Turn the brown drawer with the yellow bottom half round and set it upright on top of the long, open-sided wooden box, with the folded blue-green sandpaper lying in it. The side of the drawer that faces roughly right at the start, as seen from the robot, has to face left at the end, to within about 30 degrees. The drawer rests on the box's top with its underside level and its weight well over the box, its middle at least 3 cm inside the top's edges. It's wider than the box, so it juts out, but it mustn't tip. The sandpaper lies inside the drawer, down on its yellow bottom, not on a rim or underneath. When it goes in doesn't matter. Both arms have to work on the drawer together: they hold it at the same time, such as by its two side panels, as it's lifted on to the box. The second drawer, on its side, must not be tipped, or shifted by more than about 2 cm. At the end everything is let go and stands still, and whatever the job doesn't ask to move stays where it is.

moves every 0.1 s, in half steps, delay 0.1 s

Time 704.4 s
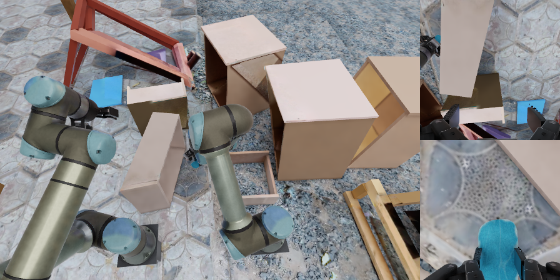C556 R478810418500600500435500576043 L398660386497588548400499496087

R592426462495490504500 L579562526493528507500
R612416451494488505500 L600574531492534509500
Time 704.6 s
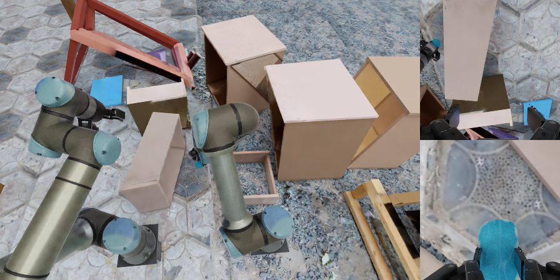C556 R485804415499600498433501574043 L404664388499589546400497503087

R616418451494488505500 L602576532490534508500
R624430447494488505500 L607578532490536508494
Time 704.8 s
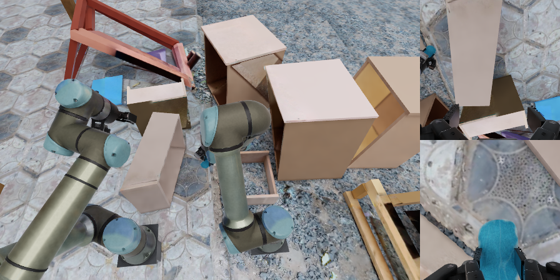C556 R495797411497600496430501571043 L413671390501590544401495514087

R628442445494488505500 L605578531490536508494
R636462441493488507500 L607580532492536509492
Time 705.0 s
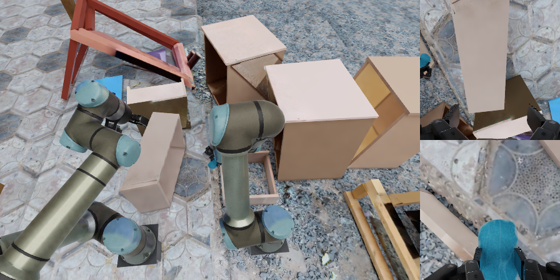C556 R506790406496600494427501569043 L422678393504591540403493525085

R637472439493488507500 L605580531490536510500
R640488439494488505500 L607580532489536509500
